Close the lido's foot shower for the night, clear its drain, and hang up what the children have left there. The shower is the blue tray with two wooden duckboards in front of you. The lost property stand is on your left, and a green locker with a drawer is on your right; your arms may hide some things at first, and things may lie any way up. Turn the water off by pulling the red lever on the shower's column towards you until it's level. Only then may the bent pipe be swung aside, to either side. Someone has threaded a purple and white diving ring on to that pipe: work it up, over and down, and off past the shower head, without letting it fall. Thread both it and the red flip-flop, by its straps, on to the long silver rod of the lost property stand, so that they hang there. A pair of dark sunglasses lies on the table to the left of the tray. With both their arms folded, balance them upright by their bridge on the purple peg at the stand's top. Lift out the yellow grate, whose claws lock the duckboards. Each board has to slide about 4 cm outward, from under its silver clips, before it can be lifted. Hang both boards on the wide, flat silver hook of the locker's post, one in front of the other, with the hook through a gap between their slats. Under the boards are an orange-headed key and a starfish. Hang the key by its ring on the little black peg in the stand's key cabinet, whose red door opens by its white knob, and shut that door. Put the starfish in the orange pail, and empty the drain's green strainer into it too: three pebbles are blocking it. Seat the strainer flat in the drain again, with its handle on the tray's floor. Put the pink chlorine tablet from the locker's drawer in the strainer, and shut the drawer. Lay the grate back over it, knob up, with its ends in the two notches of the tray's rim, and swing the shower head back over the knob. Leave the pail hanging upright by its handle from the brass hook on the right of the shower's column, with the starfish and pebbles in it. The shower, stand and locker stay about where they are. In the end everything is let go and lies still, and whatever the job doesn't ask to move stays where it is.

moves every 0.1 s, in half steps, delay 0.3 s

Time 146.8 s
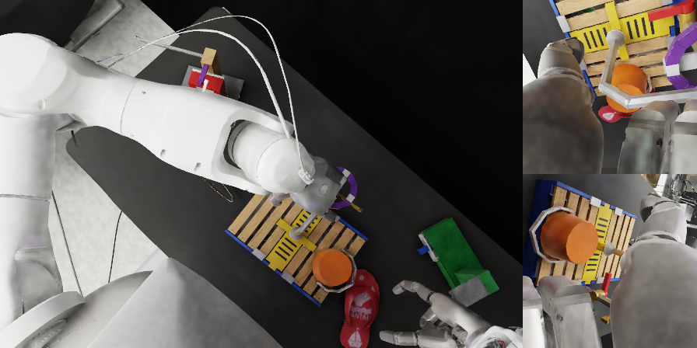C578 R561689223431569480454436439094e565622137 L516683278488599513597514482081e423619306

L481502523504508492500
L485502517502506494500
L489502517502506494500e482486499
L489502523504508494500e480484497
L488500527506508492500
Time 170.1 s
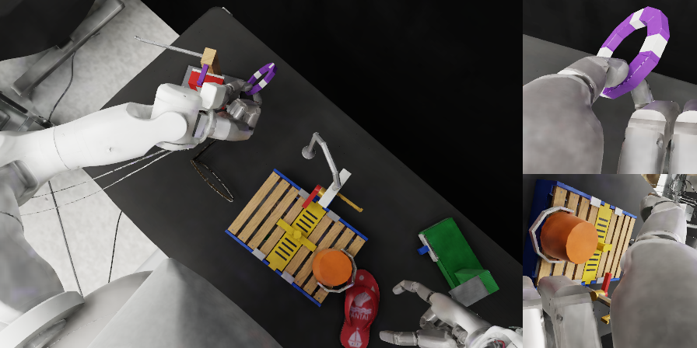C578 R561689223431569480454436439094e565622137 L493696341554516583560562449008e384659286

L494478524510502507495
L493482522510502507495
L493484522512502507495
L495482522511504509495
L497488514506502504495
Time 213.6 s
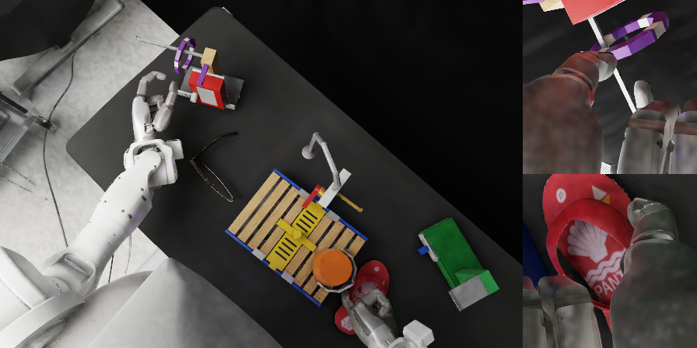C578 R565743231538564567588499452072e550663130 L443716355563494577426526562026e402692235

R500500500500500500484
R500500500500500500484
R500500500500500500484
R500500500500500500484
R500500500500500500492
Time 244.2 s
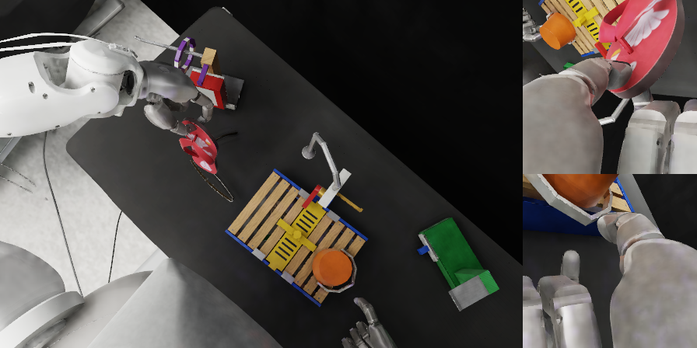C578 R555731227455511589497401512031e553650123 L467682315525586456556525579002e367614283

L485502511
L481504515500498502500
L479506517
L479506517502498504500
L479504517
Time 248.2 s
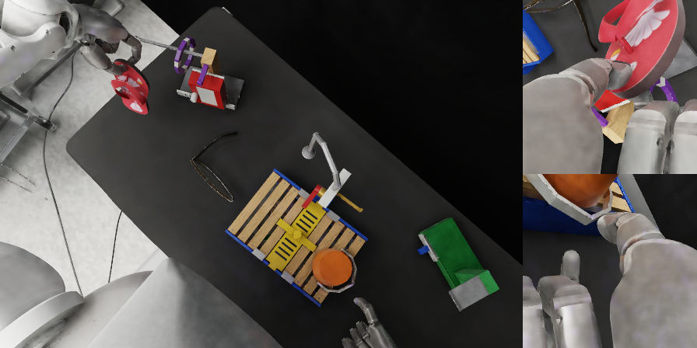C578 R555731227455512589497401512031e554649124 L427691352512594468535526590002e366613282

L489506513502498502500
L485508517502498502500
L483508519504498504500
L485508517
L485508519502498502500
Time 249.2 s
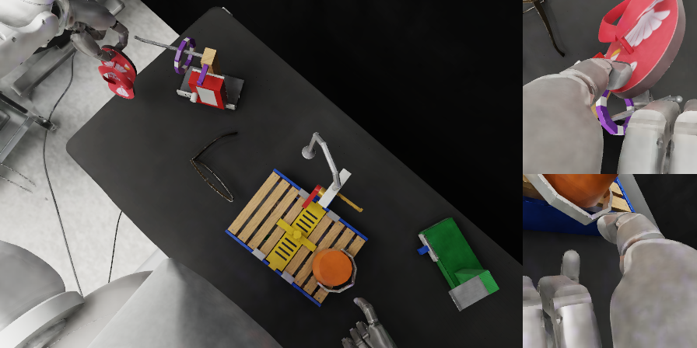C578 R555731227455512589497401512031e554648124 L419695362507596474530523593002e368618285

Re506492504 L485506519502498502500
L487508519504498502500
L487508521504498502500
L487506521504500504500
L489506517
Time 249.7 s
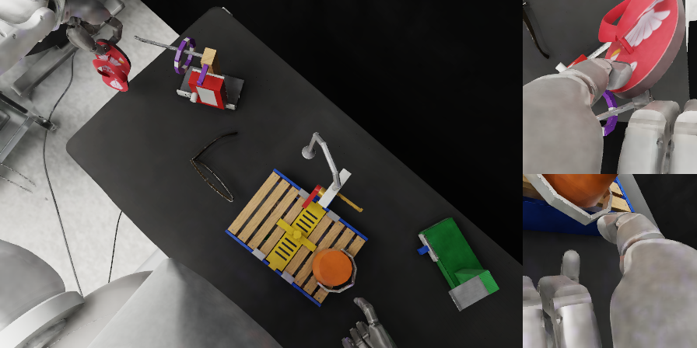C578 R555731227456511589497401511031e555648125 L415697367506597477528521594002e369621286

L491504517504498500500
L491504521506498500500
L490504523
L493502522504500500500
L493502520506500500500
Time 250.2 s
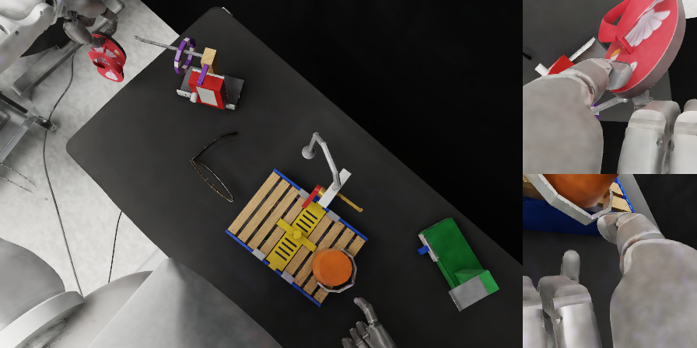C578 R555731227455512589497401512031e555648125 L411698373503598481526517595002e370624287

L495502518
L497502512
L503498508504502498500
L507496510506504496500
L505496510
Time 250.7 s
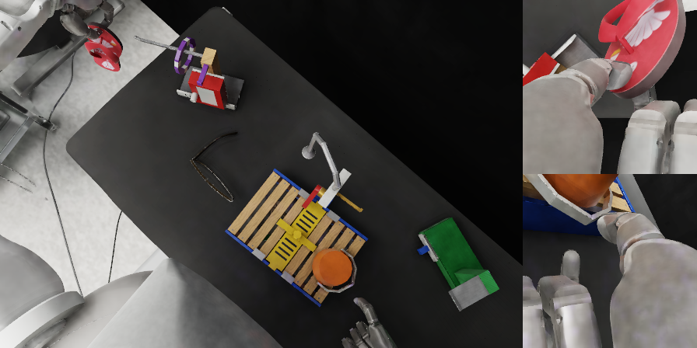C578 R555731227455512589497401512031e555648125 L409698378503599485526514596002e372628289

L507496508502502498500
L507496508504502496500
L505496508
L506496506502502498500
L506498504
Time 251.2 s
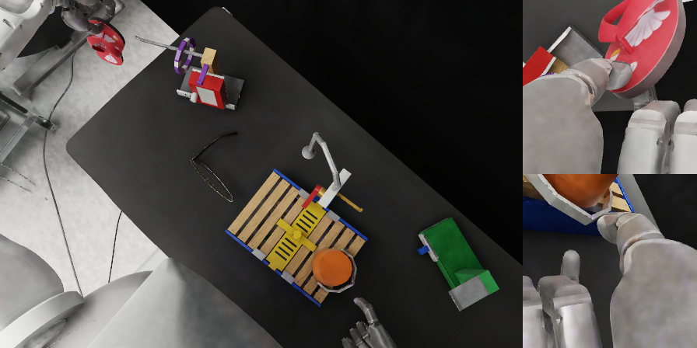C578 R555731227455512589497401512031e555648125 L411697381505599489529509595002e373629289

L504498504502502498500
L504498504
L504496506502502498500
L506496506
L506498504502502498500
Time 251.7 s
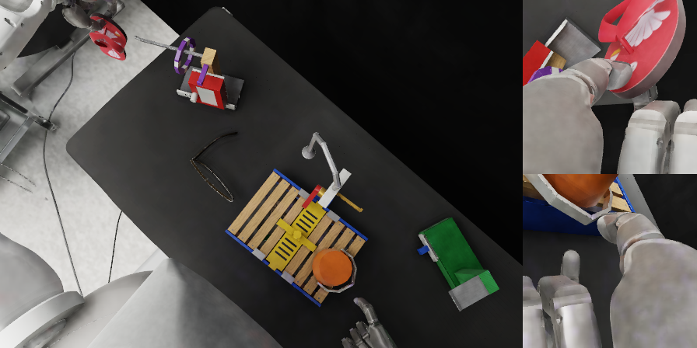C578 R555731227455512589497401512031e555648125 L412696383506599491530506595002e374630290

L506498504504502498500
L504498504
L504498506502500498500
L504498506
L504498502500502498500
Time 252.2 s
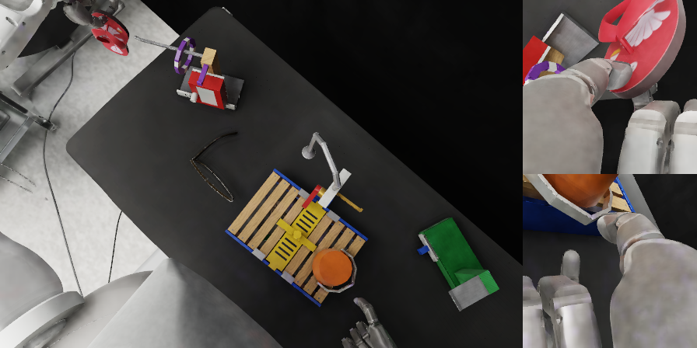C578 R555731227455512589497401512031e555648125 L413695384508600494532503595002e374631290

hold
hold
hold
hold
L510500497
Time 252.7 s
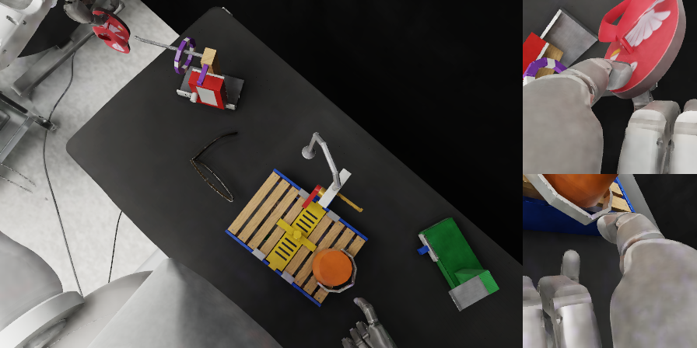C578 R555731227455512589497401512031e555648125 L413695385509599494532502595002e374631290

L522500493502498500500
L527502492
L514502493
L516500493
L522500493
L524502494
L518500495
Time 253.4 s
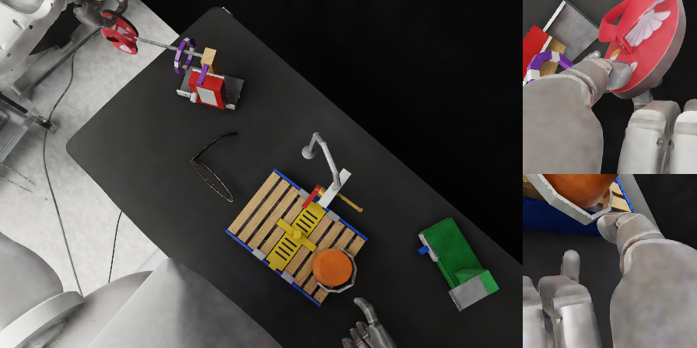C578 R555731227455512589497401512031e555648125 L419695383509600496531501595002e374631290

L518500495
L524500494
L527502492
L518502495
L518500495
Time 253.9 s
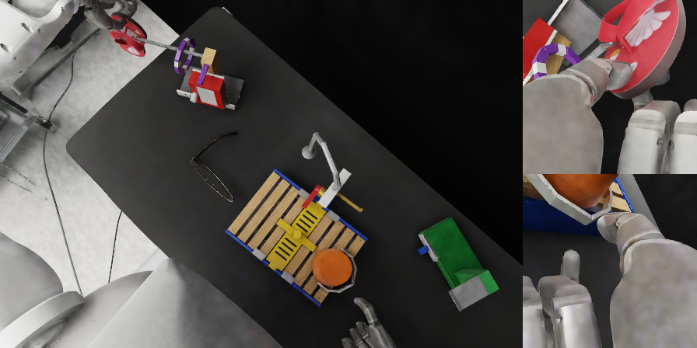C578 R555731227455512589497401512031e555648125 L425695381509600496531502595002e374631290

L525500492
L527502492
L516502495
L516500495
L518500495
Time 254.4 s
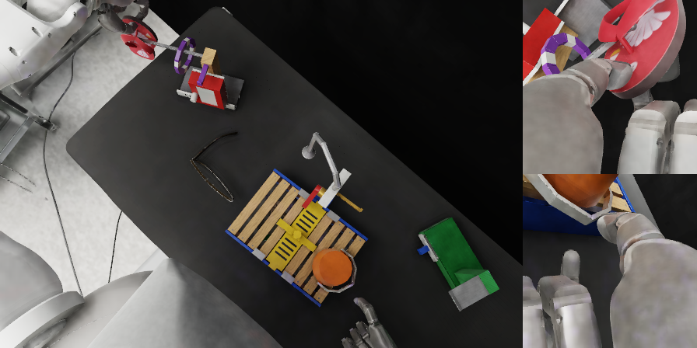C578 R555731226455512589497401512031e555648125 L431696380509600496531501595002e375632291

L518502495
L516502495
L516500495
L514500495
L512502497
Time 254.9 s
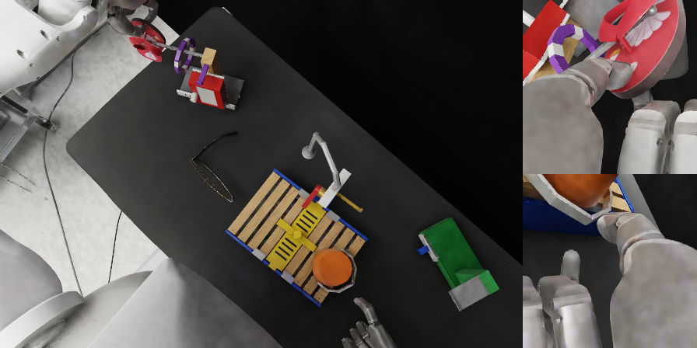C578 R555731226455512589497401512031e555648125 L436696378509600496531501595002e376634291

L510502497
L510502497
L508502497
L508502497
L508502499
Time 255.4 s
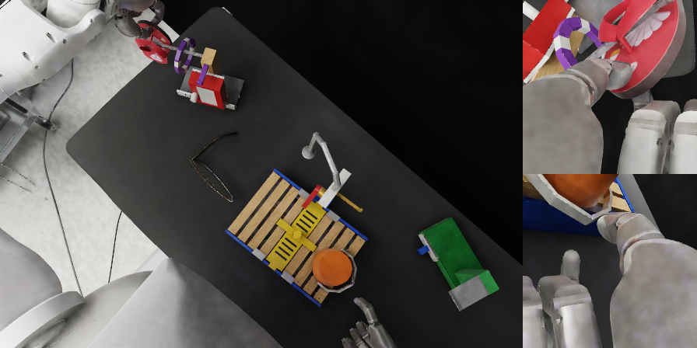C578 R555731226455512589497401512031e555648125 L439696377509600496531501595002e377634291

L508502499
L506500498
L506500498
L504504498
L504506498
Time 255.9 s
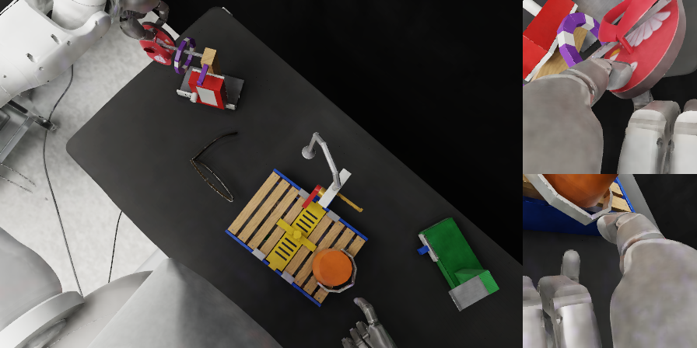C578 R555731226455512589497401512031e555648125 L441696377509600495531502595002e377635292

L504508498
L504508498
L502508498
L502506500
hold
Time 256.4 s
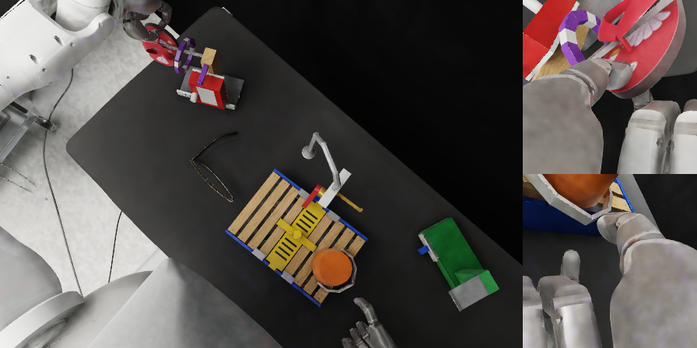C578 R555731226455512589497401512031e555648125 L442697377509599496531501595002e378636292

hold
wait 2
L500504500
L500508500
L498506500500498500514
L496500500500498500513
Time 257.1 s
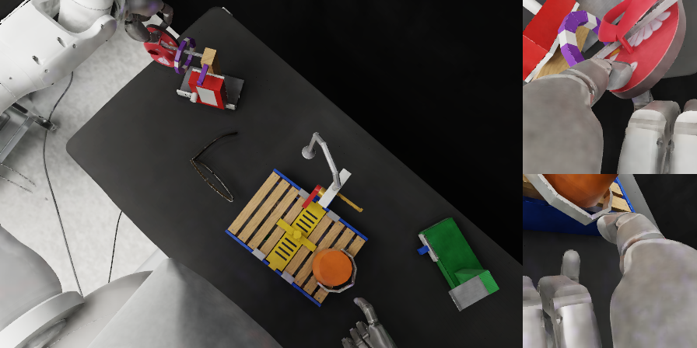C578 R555731226455512589497401512031e555648125 L443699376509600495531502595002e378636292

L494498500500500500521
L494498500500500500515
L498500498500500500507
L500500498
L498488500
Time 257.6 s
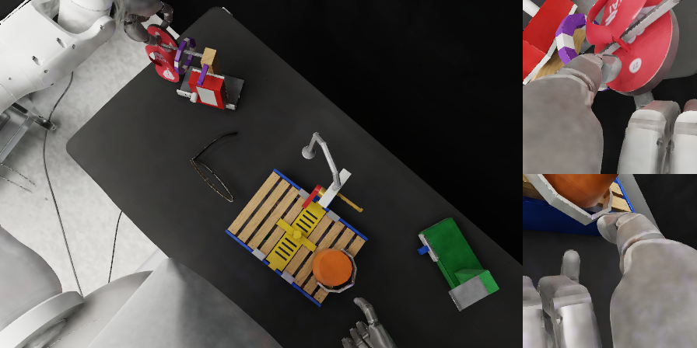C578 R555731226455512589497401512031e555648125 L442699377509600496531501595024e378636292

L498476502
L498472502
L500482500
L498482500
L498474500
